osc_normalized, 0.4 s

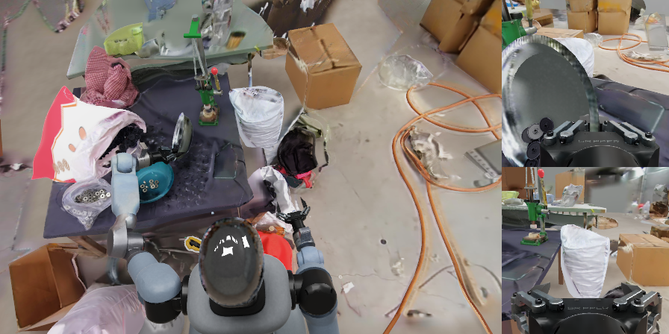R 428 -215 136, 96 14 -24, 15 -99 3, 103. L 711 276 138, 50 -71 -50, -83 -55 -5, 13. Camera -143 -44 1360, 52 -1 -85, -5 -100 -2

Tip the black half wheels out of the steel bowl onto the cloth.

[0.000, 0.000, 0.000, 0.000, 0.000, 0.000, -1.00, 0.050, -0.219, 0.136, -0.331, 0.093, 0.143, 1.00]
